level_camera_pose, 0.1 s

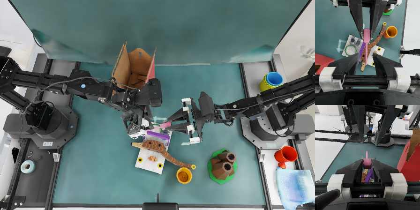R 32 676 238, -97 18 -14, -14 -2 99, 15. L -29 647 237, 52 85 -8, 8 -15 -99, 29. Camera 906, -1 91 42, 100 1 0
R508669309403518486486498599015 L493662309552585492508485401029

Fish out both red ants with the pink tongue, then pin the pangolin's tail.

R509670310403519487486498599000 L491659310552585491508485401030
